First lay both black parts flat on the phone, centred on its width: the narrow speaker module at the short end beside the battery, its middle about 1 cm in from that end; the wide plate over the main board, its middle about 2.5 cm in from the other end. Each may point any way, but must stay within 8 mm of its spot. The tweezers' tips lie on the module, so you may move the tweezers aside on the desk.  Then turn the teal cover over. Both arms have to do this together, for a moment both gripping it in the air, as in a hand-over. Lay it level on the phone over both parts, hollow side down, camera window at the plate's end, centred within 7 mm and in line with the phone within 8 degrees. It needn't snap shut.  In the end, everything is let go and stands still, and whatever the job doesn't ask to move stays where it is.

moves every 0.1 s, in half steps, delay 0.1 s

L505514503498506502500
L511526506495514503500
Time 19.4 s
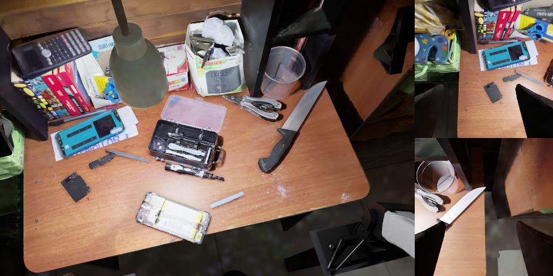C566 R583616346484558580598500520087 L411615305480554582597499524087

L521552515489526506492
L532566523488538510492
L539578527485548511490
L541582527485552511494
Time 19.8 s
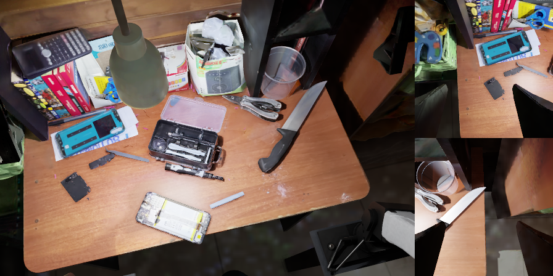C566 R583616346484558580598500520087 L414624306487559580599503514078

L532554521490540508500
L534552522492542509494
L538558524492546511494
L544576526486552509492
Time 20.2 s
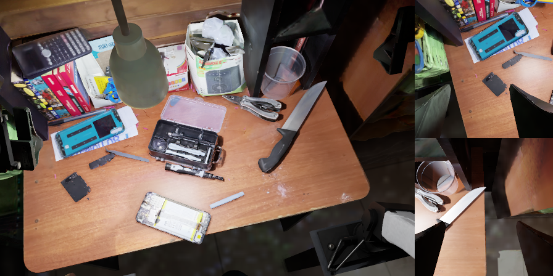C566 R583616346484558580598500520087 L419636309501565576599508491069

L544582526483554511495
L542578525485556511492
L542576525487556512494
L544578526488556510491
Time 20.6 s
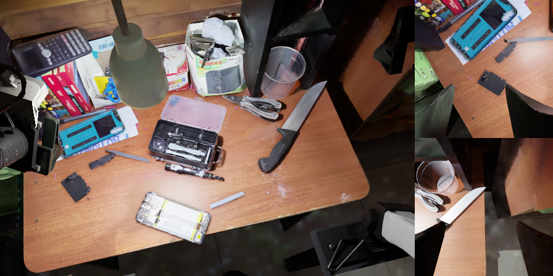C566 R583616346484558580598500520087 L425650312516575565594510466059

L544580526488556510494
L544580524488556510491
L544580524488556510494
L534554515493542505500
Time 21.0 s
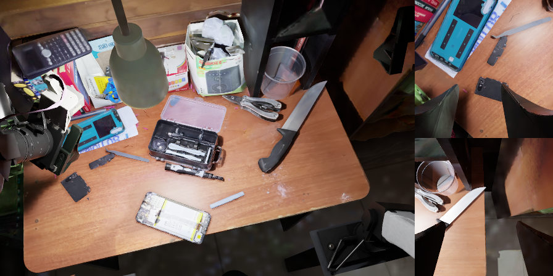C566 R583616346484558580598500520087 L430662315526581553583510445049

L532552515493540505494
L531550517495538505494
L533550517495536503500
L529544516495532503495
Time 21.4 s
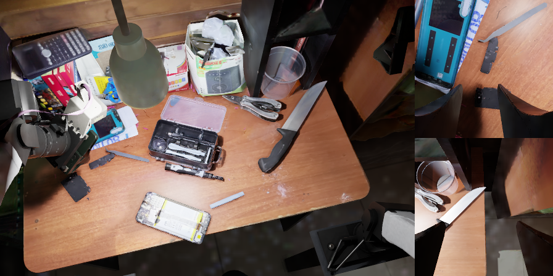C566 R583616346484558580598500520087 L434673316532586540569508428042

L525536516498528502495
L523532517498526502500
L519524518500522500500
L516516520502520500500
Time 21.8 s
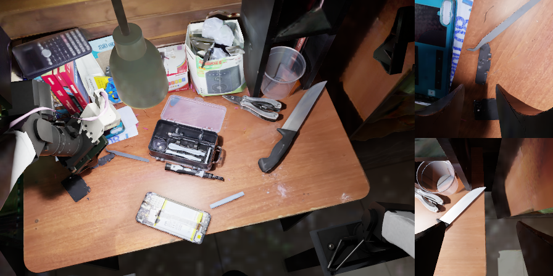C566 R583616346484558580598500520087 L437680316535588531561504421038

L514504521504516499500
L514502523506514499500
L515500526506514499500
L517504524504514499500
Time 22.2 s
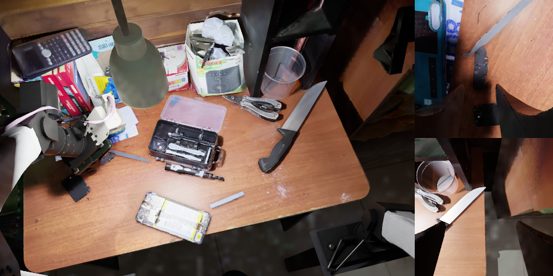C566 R583616346484558580598500520087 L437683316536589528556504417038

L515506524504514501500
L512500523506510499500
L510496522506508499500
L508492522506506499500
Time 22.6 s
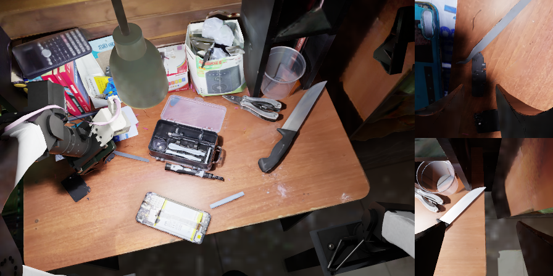C566 R583616346484558580598500520087 L439685317536590526553503415038

L508492520506506499500
L506492518506504499500
L506492518506504499500
L505492515504504499500
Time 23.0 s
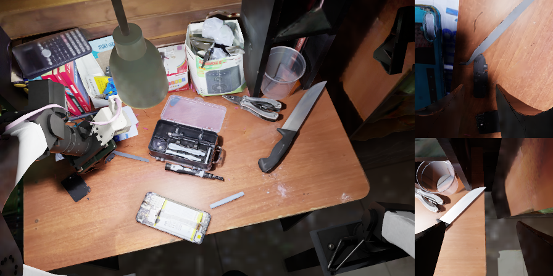C566 R583616346484558580598500520087 L439684318536589526552504415038

L504494509
L503498505
L504500501
L504500499
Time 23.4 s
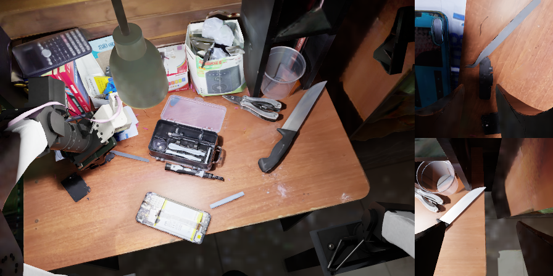C566 R583616346484558580598500520087 L439684319536589527551505414038

L504498501
hold
hold
hold
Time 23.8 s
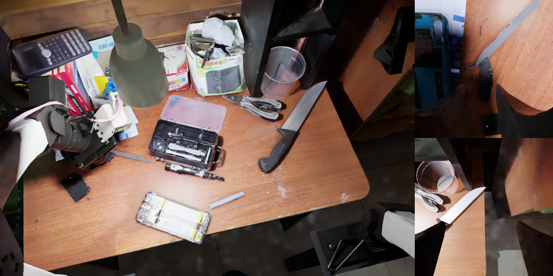C566 R583616346484558580598500520087 L439683319537589527551505414038

hold
hold
L501510496496502499500
L503518495494502499500
L504518493494502499500
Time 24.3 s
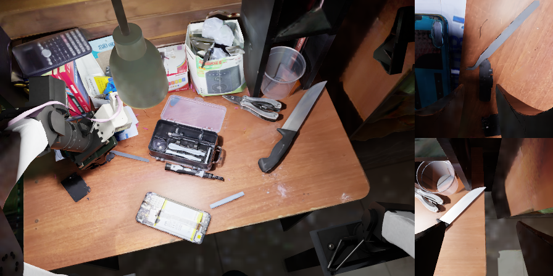C566 R583616346484558580598500520087 L439684319537589526551504414038

L504516493494504499500
L504516493494504499500
L503516495494504499500
L501512494
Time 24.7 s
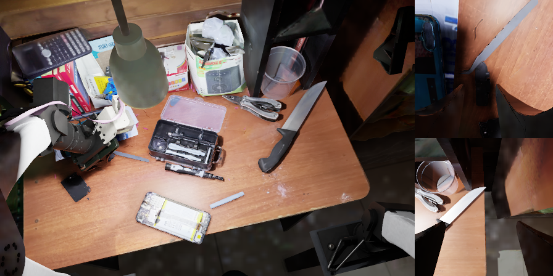C566 R583616346484558580598500520087 L440687319538589523549501413038

L501512496496502499500
L501510496
L499512496
L498506498
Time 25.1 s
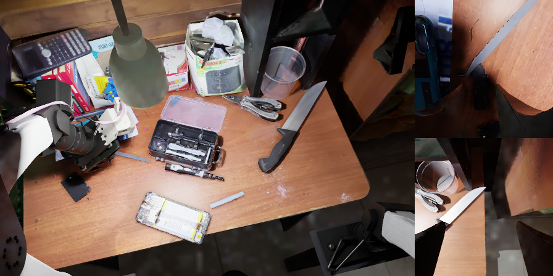C566 R583616346484558579598500520087 L440689318539590521549499413038

L500504498
hold
hold
L498504498
hold
L498504498
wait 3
L501502496
L501502496
L499502496
L499502496
L501502496
L501502496
L501502496
hold
L500504498498500500500
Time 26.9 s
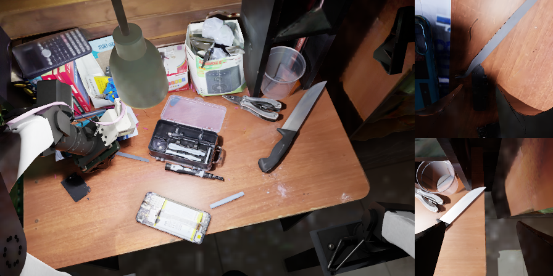C566 R583616346484559579598500520087 L440689318539590520548499412038

L500504500
L500504500
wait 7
L500504500498500500470
L500504500498500500470
L501504496496498499484
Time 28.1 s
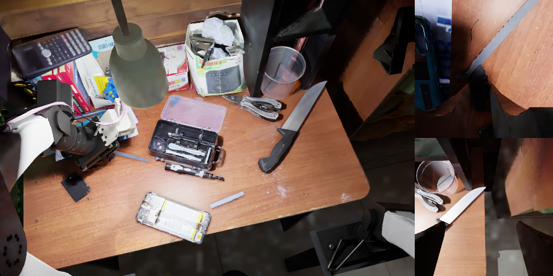C566 R583616346484559579598500520087 L440689318539590521548499412018

L499502496496498499491
L499502496496498499491
L499502496496498499491
L493494492498498500490
L486484489500498500490
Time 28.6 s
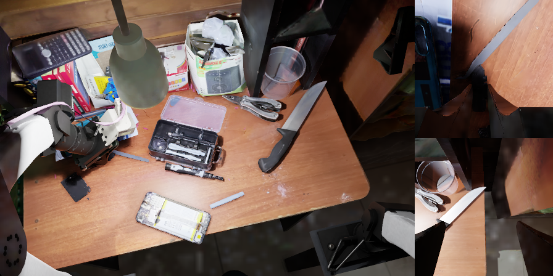C566 R583616346484559579598500520087 L440689318539590521548499412018

L488466491508500502490
L486446497516500503490
L510434490520492504490
L533430480522484503490
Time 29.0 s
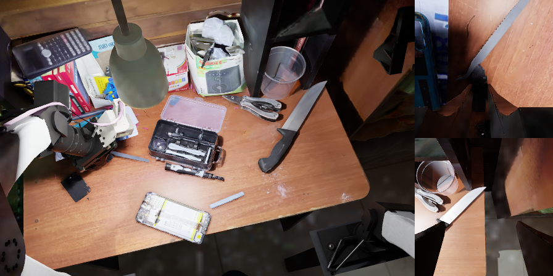C566 R583616346484559579598500520087 L440687317539589522548500412018

L554452466512476501490
L568472459504470499490
L564488456496464499490
L561492454494460499490
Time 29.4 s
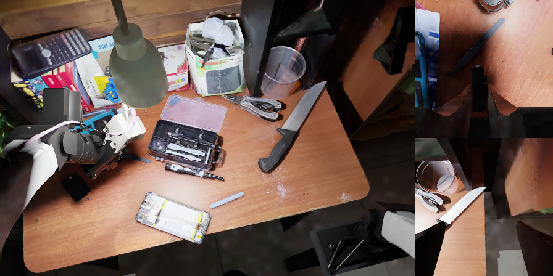C566 R583616346484559579598500520087 L450681312539587530553506415018

L560490457496458499490
L558490457498458500490
L558490459498456500490
L557492461500454500490
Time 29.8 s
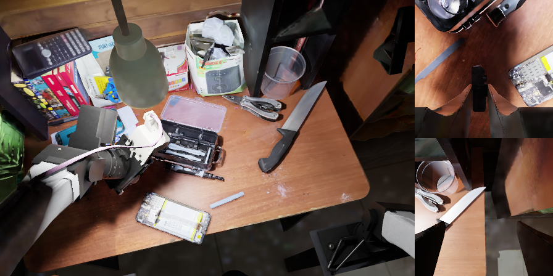C566 R583616346484559579598500520087 L463681305536588532563502422018

L555492462500454500490
L553490464500452500490
L554490466502452498490
L555488471504452499490
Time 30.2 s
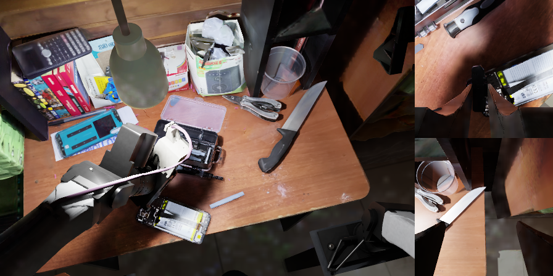C566 R583616346484559579598500520087 L475682297532589533572499431018

L555490471505452497490
L557490473505450497490
L558490477505452497490
L555488483507454497490
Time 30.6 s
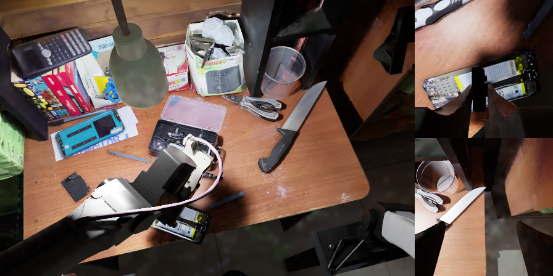C566 R583616346484559579598500520087 L486684288527590534581497442018

L552478495509456496490
L545474501511460494490
L538476506511466494490
L531476509511472496490
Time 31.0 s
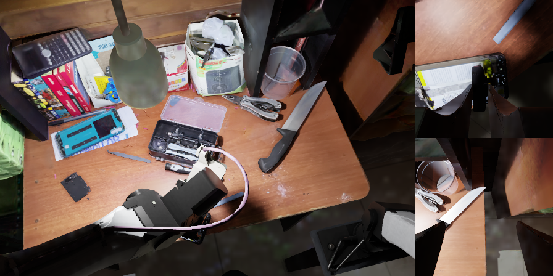C566 R583616346484559579598500520087 L495685283522590536589496455018

L519476514511478496490
L519474516511480496490
L518474514513484497490
L522474513513486497490
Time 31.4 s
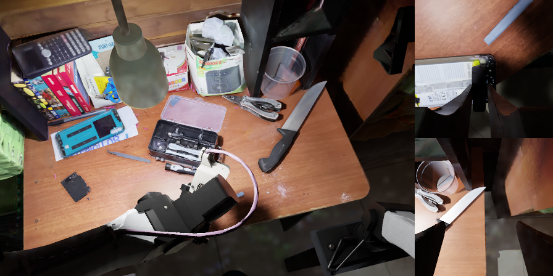C566 R583616346484559579598500520087 L497685282520591537592496461018

L520476512511486496490
L520476512511484496490
L520476512511486498490
L515476515511488498490
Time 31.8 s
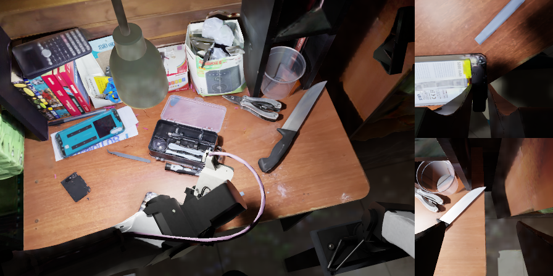C566 R583616346484559579598500520087 L500685280519591538593496464018

L510474519513490497490
L506474520513490497490
L504474519513492499490
L504474519513494499490
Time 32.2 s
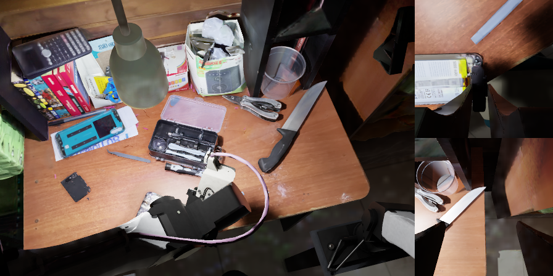C566 R583616346484559579598500520087 L501685280518591538594496466018

L506474520513494499490
L507478516511494496490
L504482511507496497490
L501488506
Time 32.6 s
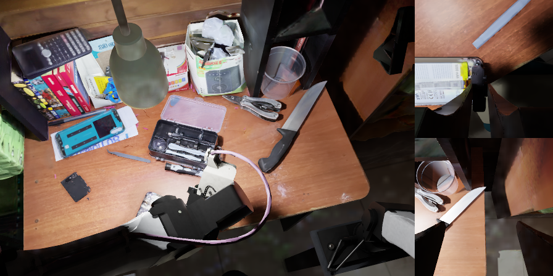C566 R583616346484559579598500520087 L501684282517589542595497468018

L501490504
L502492502
hold
hold
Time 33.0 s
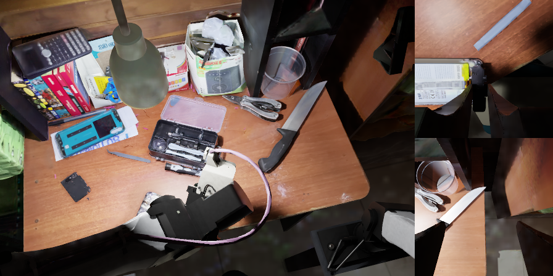C566 R583616346484559579598500520087 L501682283518588543595497468018

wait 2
L496510497500500502490
L495516497497500504490
L495516497
L493522496496500507490
L491528494496500507490
L491528494496500507490
L491530494494500509490
L491534494494500509490
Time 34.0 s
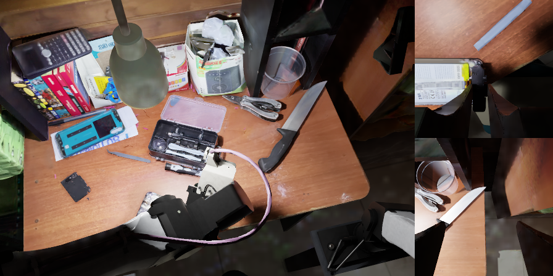C566 R583616346484559579598500520087 L501683283517589543595497468018

L491534494494500509490
L491530494496500507490
L493526496496500507490
L493524494496500507490
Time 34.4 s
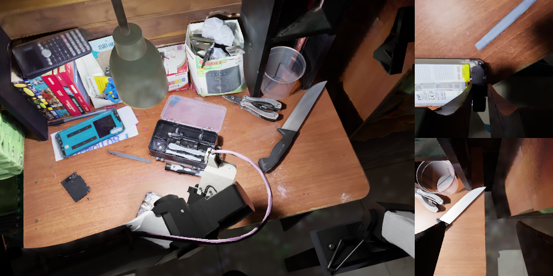C566 R583616346484559579598500520087 L501684282515589542595499468018

L493524494497500505490
L493520496497500505490
L493520496497500505490
L493518494
